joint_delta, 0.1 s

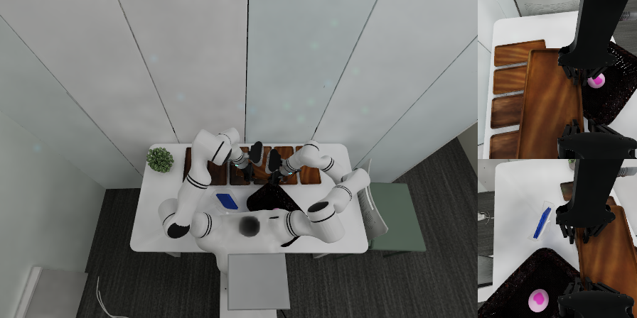R joints 41 84 -100 -118 -102 -101 166, 264 -115 226, 6 34 -94, 98 -18 0, 6. L joints -141 -88 54 -90 125 45 -66, 279 -29 229, -6 -33 -94, -99 17 0, 17. Camera -186 23 1305, 46 1 -89, -1 -100 -2

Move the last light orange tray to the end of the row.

R500500500500500500500494 L482516514498515524483502
